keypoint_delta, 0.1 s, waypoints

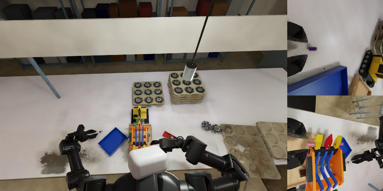R 55 1005 358, -70 70 18, 0 -24 97, 23. L -442 1220 564, 57 64 52, 67 0 -74, 28. Camera 1258, 0 77 64, 100 0 0

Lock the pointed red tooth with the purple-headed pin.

R500500500500502496500500505 L512512510502501495497501502
